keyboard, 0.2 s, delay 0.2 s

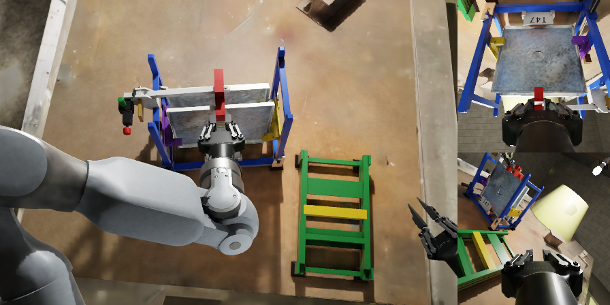R 405 928 197, -41 28 87, 61 -62 49, 21. L -18 850 380, -3 49 87, -100 2 -5, 20. Camera 1149, 0 95 32, 100 0 0

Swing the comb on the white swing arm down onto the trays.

R> x1 L> x20
